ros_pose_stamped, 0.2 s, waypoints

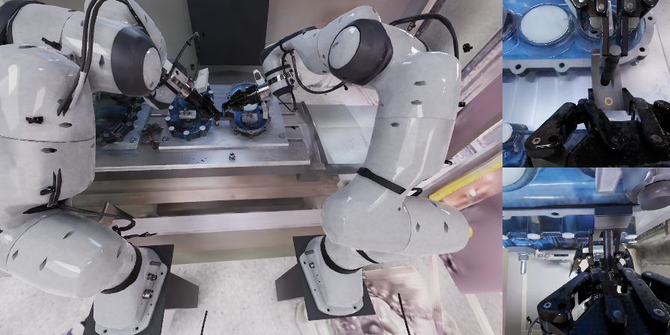R 644 25 111, 0 91 -42, -100 0 0, 14. L 644 68 59, 0 -64 -77, -100 0 0, 41. Camera -112 -10 683, 58 -8 -81, -8 -100 5
right_pose: {position: {x: 0.6436, y: 0.0246, z: 0.1112}, orientation: {x: -0.596, y: 0.598, z: 0.379, w: 0.379}}
right_gripper: {position: 0.0140}
left_pose: {position: {x: 0.6444, y: 0.0680, z: 0.0589}, orientation: {x: 0.663, y: -0.665, z: 0.242, w: 0.242}}
left_gripper: {position: 0.0409}

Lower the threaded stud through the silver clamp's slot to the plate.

right_pose: {position: {x: 0.6457, y: 0.0264, z: 0.0892}, orientation: {x: -0.596, y: 0.598, z: 0.378, w: 0.380}}
right_gripper: {position: 0.0000}
left_pose: {position: {x: 0.6440, y: 0.0683, z: 0.0569}, orientation: {x: 0.660, y: -0.670, z: 0.241, w: 0.241}}
left_gripper: {position: 0.0010}
